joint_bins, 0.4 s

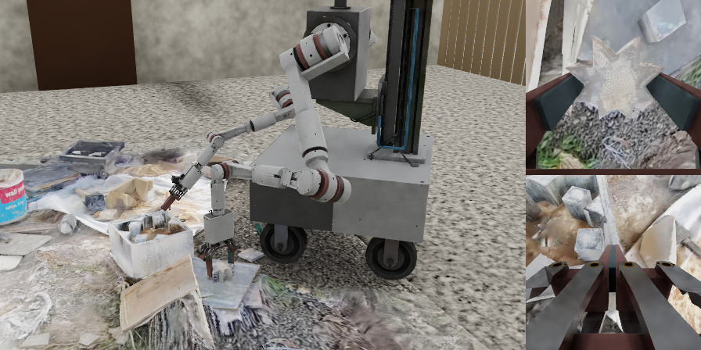R joints 140 -105 -145 -32 32 33 1, 664 136 150, 53 44 -73, 64 -77 0, 0. L joints -60 -48 108 -124 -25 80 0, 295 508 138, -1 1 -100, -57 -82 0, 68. Torso joints 49. Base. Camera -271 1903 995, 28 -90 -34, -96 -30 0

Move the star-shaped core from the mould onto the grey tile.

127 130 127 126 131 124 125 0 129 129 128 129 128 126 128 91 128 128 128 128
